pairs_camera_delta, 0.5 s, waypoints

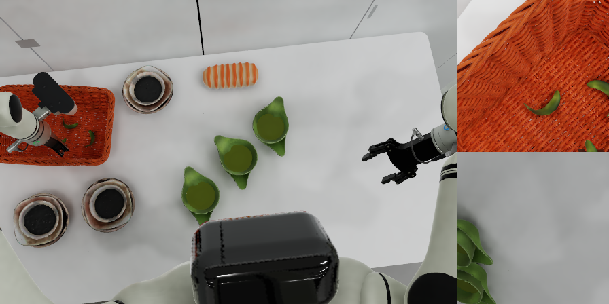R 317 33 868, -58 38 72, 67 73 15, 59. L -405 -19 994, -6 16 99, 71 70 -7, 10. Camera 1032, 0 -21 -98

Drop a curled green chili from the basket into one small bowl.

R: position x=+0 y=+0 z=+0 rotation rx=-0.1 ry=+0.1 rz=+0.0 grip=+1 | L: position x=-29 y=+91 z=-92 rotation rx=+1.1 ry=+6.1 rz=+31.2 grip=-10
